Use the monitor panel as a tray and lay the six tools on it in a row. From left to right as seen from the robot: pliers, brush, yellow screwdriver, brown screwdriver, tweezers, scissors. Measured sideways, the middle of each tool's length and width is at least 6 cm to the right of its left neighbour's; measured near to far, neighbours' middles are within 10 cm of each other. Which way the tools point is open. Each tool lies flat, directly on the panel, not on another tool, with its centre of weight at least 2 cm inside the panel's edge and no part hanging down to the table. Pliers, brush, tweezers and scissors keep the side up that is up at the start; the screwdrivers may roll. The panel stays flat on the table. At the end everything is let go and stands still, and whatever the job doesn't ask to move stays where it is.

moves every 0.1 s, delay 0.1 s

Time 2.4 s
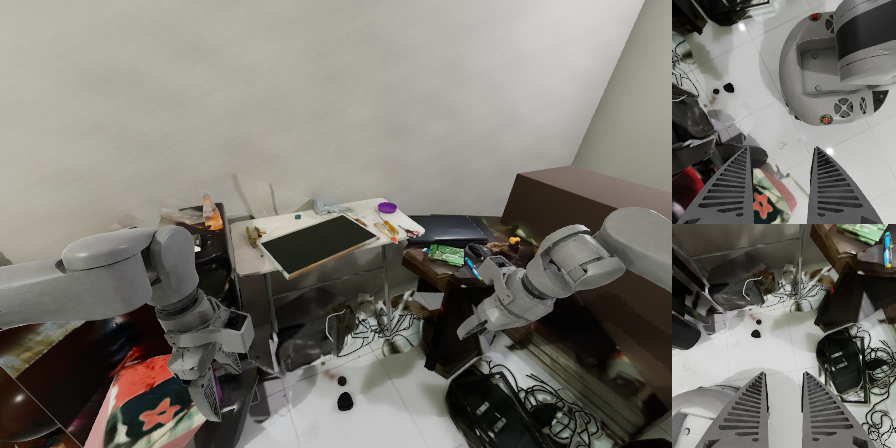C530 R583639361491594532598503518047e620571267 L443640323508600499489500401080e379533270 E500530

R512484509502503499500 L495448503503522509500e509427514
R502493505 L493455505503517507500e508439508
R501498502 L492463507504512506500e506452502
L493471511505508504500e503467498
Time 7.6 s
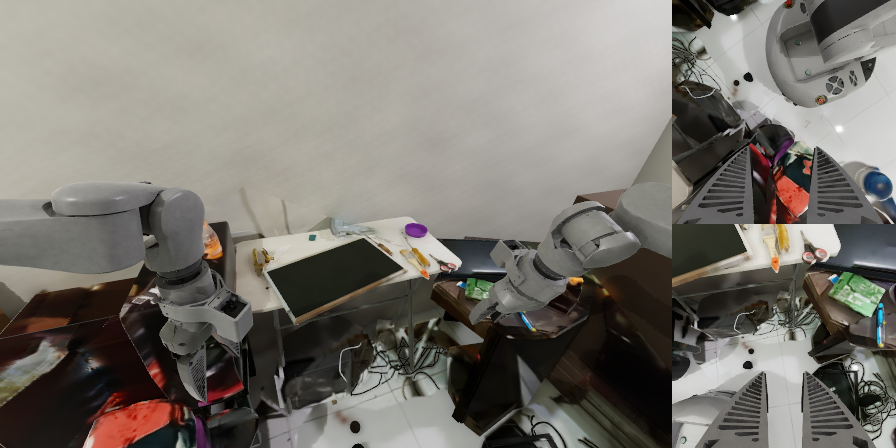C530 R589634366494594533599501514047e626564272 L443627325500600500469500405080e384514275 E500530

B521500504
B521500504
B522501504
B522501505
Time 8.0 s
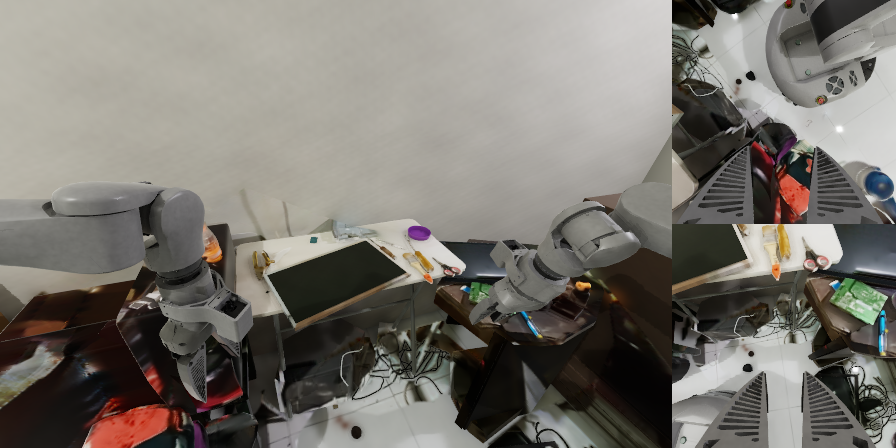C529 R586635368495594533599501512047e622565273 L440628328500600500468500405080e380515279 E500530

B522501505
B522501505
B522501504
B522501504
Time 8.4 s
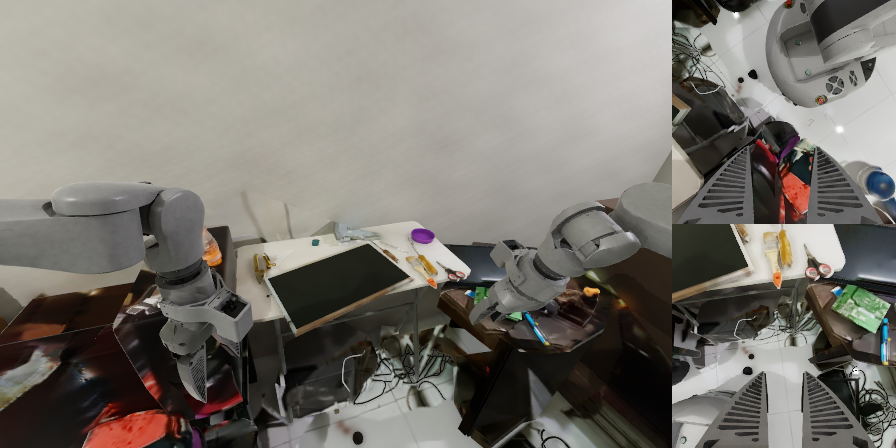C530 R588631367495594533599501513047e624561272 L442624327500600500468500405080e382511278 E500530

B522501504
B522501505
B522501505
B521501505
